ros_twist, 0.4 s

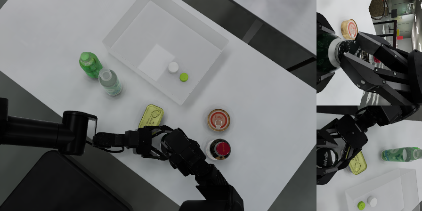R 474 -204 138, 13 62 -77, 98 -20 0, 37. L 476 -211 69, 55 -80 -26, -83 -56 0, 65. Camera 409 -205 1027, 14 11 -98, 61 -80 0

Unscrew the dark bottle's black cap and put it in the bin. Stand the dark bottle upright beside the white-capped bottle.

right_twist: {linear: {x: -0.003, y: 0.000, z: 0.010}, angular: {x: 0.00, y: 0.01, z: 0.73}}
right_gripper: {position: 0.000}
left_twist: {linear: {x: -0.001, y: -0.001, z: 0.000}, angular: {x: 0.00, y: 0.00, z: -0.01}}
left_gripper: {position: 0.024}
